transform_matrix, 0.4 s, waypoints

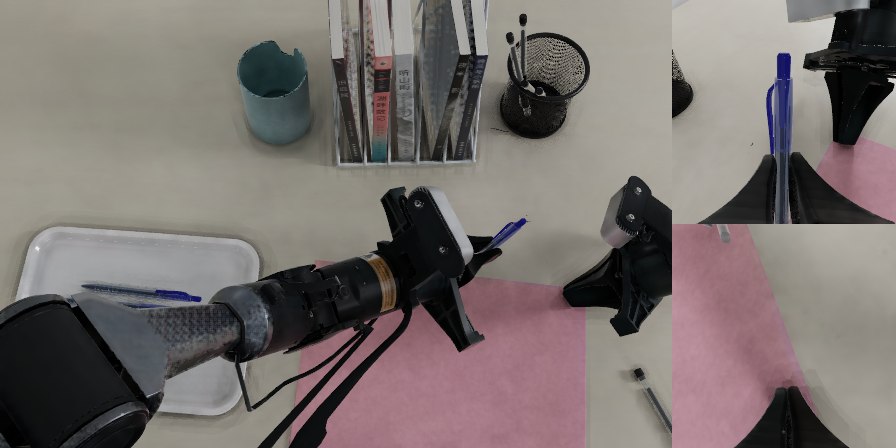R 291 -243 15, -4 69 -73, 80 -41 -43, 0. L 306 -130 97, 41 -79 -45, -90 -42 -8, 7. Camera 3 -4 853, 40 2 -92, 1 -100 -2
right matrix: 0.595 0.803 -0.038 0.291 0.600 -0.411 0.687 -0.243 0.536 -0.431 -0.726 0.015; gripper: 0.000
left matrix: 0.126 -0.902 0.414 0.306 -0.440 -0.425 -0.791 -0.130 0.889 -0.082 -0.450 0.097; gripper: 0.007

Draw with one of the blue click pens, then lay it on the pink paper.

right matrix: 0.598 0.800 -0.052 0.288 0.609 -0.411 0.678 -0.243 0.521 -0.438 -0.733 0.010
left matrix: 0.071 -0.897 0.437 0.300 -0.709 -0.354 -0.610 -0.107 0.702 -0.266 -0.661 0.085; gripper: 0.000
